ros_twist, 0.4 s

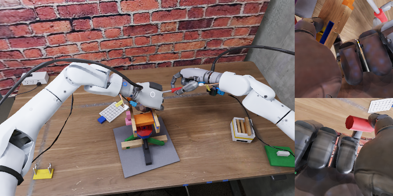R 616 -140 218, -2 50 -87, -100 -1 2, 15, tips -53 -154 227, -52 -176 228, -26 -147 133, -5 -150 127, 11 -158 120. L 532 -27 214, 51 -8 -86, 2 -99 11, 10, tips -67 159 213, -67 176 214, -34 149 119, -14 153 120, 4 157 115. Camera 41 66 873, 64 -10 -76, -15 -99 0

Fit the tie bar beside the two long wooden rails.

right_twist: {linear: {x: -0.003, y: 0.023, z: 0.000}, angular: {x: 0.00, y: 0.00, z: 0.00}}
right_gripper: {position: 0.000}
right_thumb: {thumb_x: 0.000, thumb_y: 0.000, thumb_z: 0.000}
right_index: {index_x: 0.000, index_y: 0.000, index_z: 0.000}
right_middle: {middle_x: 0.000, middle_y: 0.000, middle_z: 0.000}
right_ring: {ring_x: 0.000, ring_y: 0.000, ring_z: 0.000}
right_little: {little_x: 0.000, little_y: 0.000, little_z: 0.000}
left_twist: {linear: {x: 0.002, y: 0.004, z: -0.001}, angular: {x: 0.00, y: 0.00, z: 0.01}}
left_gripper: {position: 0.000}
left_thumb: {thumb_x: 0.000, thumb_y: 0.000, thumb_z: 0.000}
left_index: {index_x: 0.000, index_y: 0.000, index_z: 0.000}
left_middle: {middle_x: 0.000, middle_y: 0.000, middle_z: 0.000}
left_ring: {ring_x: 0.000, ring_y: 0.000, ring_z: 0.000}
left_little: {little_x: 0.000, little_y: 0.000, little_z: 0.000}
